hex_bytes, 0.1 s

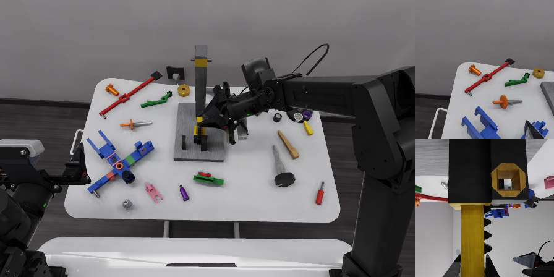R 0 581 369, -84 55 -3, 3 -1 -100, 16. L -290 500 249, 4 22 97, 100 -8 -3, 88. Camera 700, 3 88 48, 100 -3 0

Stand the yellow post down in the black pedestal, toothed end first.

815800811800800800FFF800800800800800800000
